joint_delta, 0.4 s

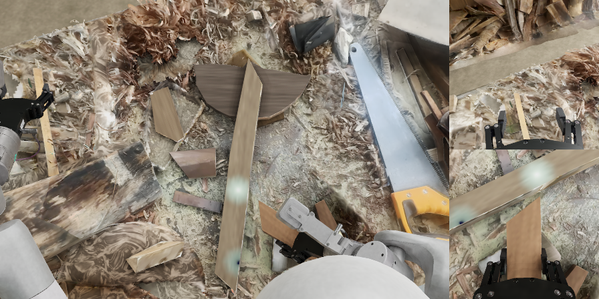R joints -20 52 -45 -132 36 41 -24, 207 -79 59, 43 39 -81, 68 -74 0, 45. L joints -15 22 -9 -96 5 53 -39, 570 334 224, 80 -19 -57, -26 -97 -4, 71. Camera 127 79 1162, 25 -7 -97, -27 -96 0

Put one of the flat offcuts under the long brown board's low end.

R515527485495482492542487
